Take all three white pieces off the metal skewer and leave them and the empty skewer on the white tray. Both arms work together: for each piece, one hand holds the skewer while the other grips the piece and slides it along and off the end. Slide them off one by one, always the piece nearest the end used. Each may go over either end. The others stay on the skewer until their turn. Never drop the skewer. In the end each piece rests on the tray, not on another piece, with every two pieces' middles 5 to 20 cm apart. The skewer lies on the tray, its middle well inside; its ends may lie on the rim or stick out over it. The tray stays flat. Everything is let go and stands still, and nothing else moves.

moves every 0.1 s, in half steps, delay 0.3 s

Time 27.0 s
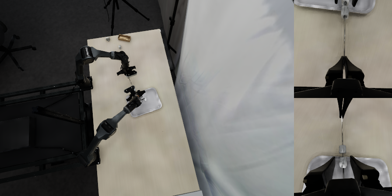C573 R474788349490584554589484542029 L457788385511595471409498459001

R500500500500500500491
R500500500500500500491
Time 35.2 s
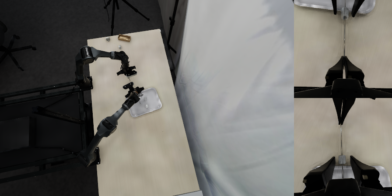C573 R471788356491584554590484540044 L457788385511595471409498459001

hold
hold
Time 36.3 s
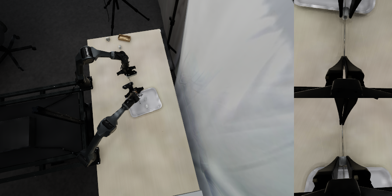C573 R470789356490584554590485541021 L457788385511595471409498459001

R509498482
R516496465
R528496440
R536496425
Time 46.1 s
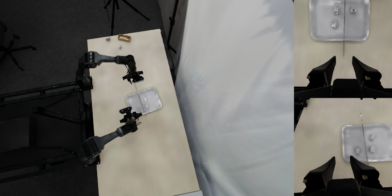C573 R465773301482587546594502534043 L472774367510595470406499467049

done
